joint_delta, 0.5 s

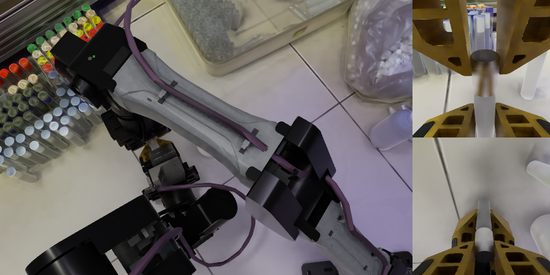R joints 49 138 132 -89 -4 26, 281 95 85, -11 -3 -99, 39 -92 -1, 15. L joints -60 117 23 55 -77 -38, 274 93 33, 93 33 -13, 33 -94 1, 14. Camera 104 15 701, 26 -3 -97, -11 -99 0

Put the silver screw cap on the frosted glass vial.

R510504488517495514495 L500497497476484489486
